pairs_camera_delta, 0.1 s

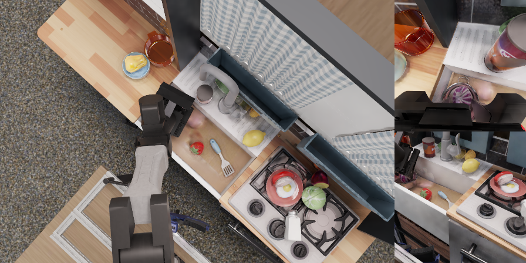R -82 -48 941, 22 -50 84, 88 47 5, 57. Camera 879, 0 -8 -100

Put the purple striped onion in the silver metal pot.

position x=+1 y=+2 z=-50 rotation rx=-0.1 ry=+0.1 rz=+0.5 grip=-1
